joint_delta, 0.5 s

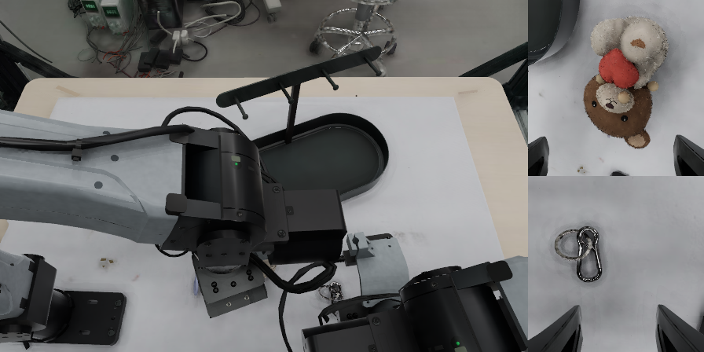R joints 102 75 41 -59 16 91, 7 -124 50, 28 3 -96, 19 -98 3, 52. L joints -83 92 66 -70 -13 -15, 70 66 88, 20 13 -97, -90 -36 -24, 85. Camera -80 -1 554, 50 3 -86, 4 -100 -1

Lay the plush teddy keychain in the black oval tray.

R500500500500500500499 L512513394635493570499
